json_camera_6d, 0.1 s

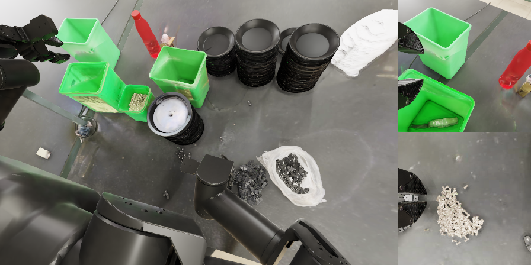R 95 193 816, 17 33 93, 30 -92 27, 9. L -504 -302 762, 9 -27 96, 40 89 21, 38. Camera 857, -18 -33 -93
{"right": {"position": [0.095, 0.193, 0.816], "rotation": [-0.939, -0.230, 0.255, 0.297, -0.915, 0.271], "gripper": 0.009}, "left": {"position": [-0.504, -0.302, 0.762], "rotation": [0.913, -0.363, -0.188, 0.398, 0.892, 0.213], "gripper": 0.038}}

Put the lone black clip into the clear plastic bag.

{"right": {"position": [0.097, 0.176, 0.774], "rotation": [-0.939, -0.230, 0.255, 0.297, -0.917, 0.265], "gripper": 0.000}, "left": {"position": [-0.504, -0.302, 0.762], "rotation": [0.913, -0.362, -0.187, 0.398, 0.892, 0.213], "gripper": 0.039}}
